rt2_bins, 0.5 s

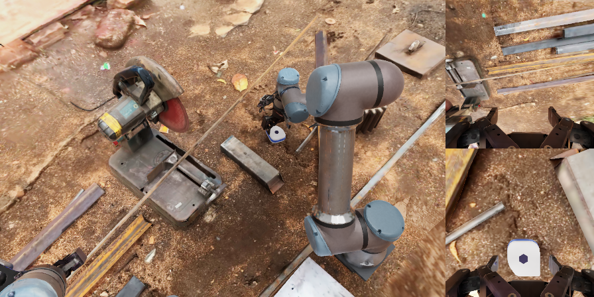R 532 -515 54, 0 0 -100, 38 93 0, 88. L 371 398 549, 52 0 -85, -1 100 0, 88. Camera 0 272 1277, 42 -37 -83, -67 -74 0

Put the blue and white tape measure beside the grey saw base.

0 129 128 118 128 128 128 0 128 128 128 128 128 128 0
